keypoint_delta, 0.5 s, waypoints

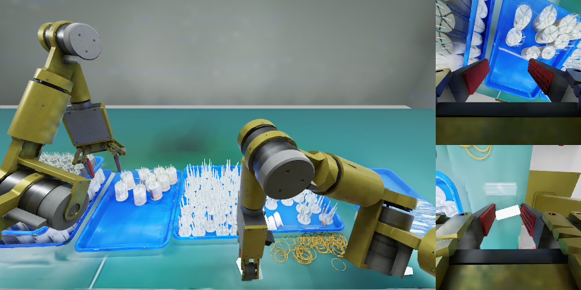R 65 503 272, 1 100 1, 4 1 -100, 42. L -329 385 480, 0 100 1, 93 0 38, 64. Base. Camera 543, 0 52 85, 100 0 0

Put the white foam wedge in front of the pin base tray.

R500522500499499512500499487 L500500500504500502496500498 B500500500
